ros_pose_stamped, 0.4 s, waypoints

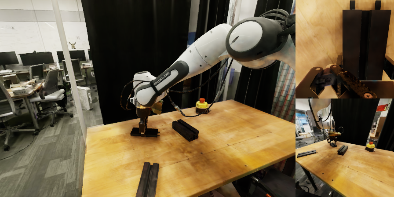R 703 120 13, 0 0 -100, -73 68 0, 64. Camera 94 485 488, 78 -51 -35, -56 -83 -4
pose: {position: {x: 0.7033, y: 0.1201, z: 0.0132}, orientation: {x: -0.401, y: 0.916, z: -0.002, w: 0.002}}
gripper: {position: 0.0639}

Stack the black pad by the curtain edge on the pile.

pose: {position: {x: 0.7019, y: 0.1196, z: 0.0702}, orientation: {x: -0.397, y: 0.918, z: -0.002, w: 0.001}}
gripper: {position: 0.0236}
